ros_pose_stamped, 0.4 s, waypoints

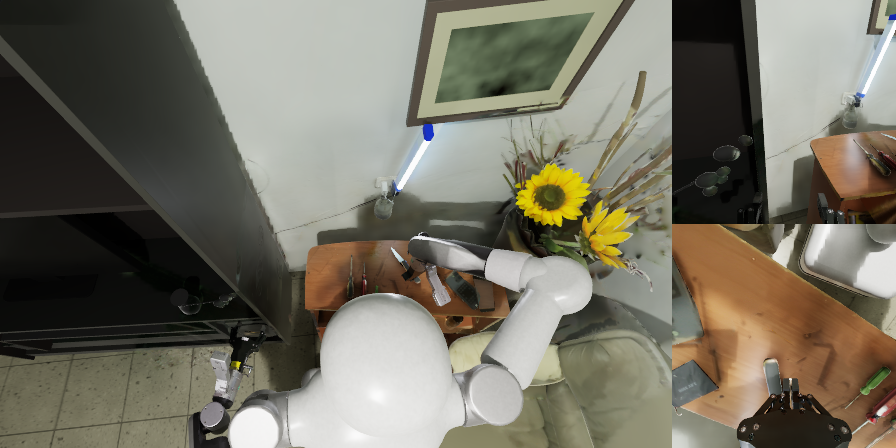R 390 -222 46, -1 0 -100, -36 93 0, 2. L 254 321 145, 93 -28 -25, -29 -96 1, 69. Camera -1 58 1234, 47 -3 -88, -10 -99 -2
right_pose: {position: {x: 0.3899, y: -0.2220, z: 0.0462}, orientation: {x: 0.184, y: -0.983, z: -0.002, w: 0.003}}
right_gripper: {position: 0.0023}
left_pose: {position: {x: 0.2544, y: 0.3213, z: 0.1449}, orientation: {x: 0.783, y: -0.111, z: 0.605, w: 0.094}}
left_gripper: {position: 0.0694}

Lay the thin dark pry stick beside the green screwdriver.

right_pose: {position: {x: 0.3656, y: -0.1801, z: 0.0375}, orientation: {x: 0.051, y: -0.999, z: -0.002, w: -0.001}}
right_gripper: {position: 0.0000}
